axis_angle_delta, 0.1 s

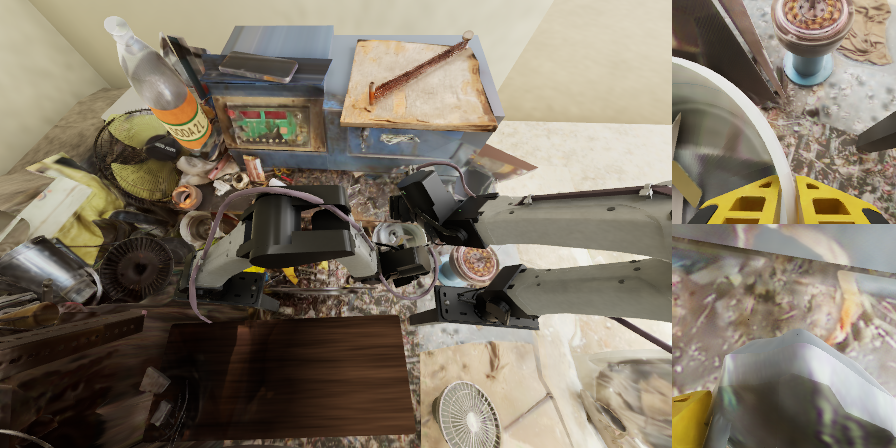R 251 -155 62, 71 5 -70, 14 -99 7, 71. L 121 -182 -75, 33 -58 -74, -92 -36 -13, 6. Camera -81 -2 586, 43 7 -90, 8 -100 -4

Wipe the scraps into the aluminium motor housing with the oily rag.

right position: 0.0 -0.2 -0.1; rotation: -0.87 0.19 -0.45 0.8; gripper: 5.8
left position: 0.0 0.0 0.0; rotation: -0.84 0.54 -0.05 0.1; gripper: 0.0
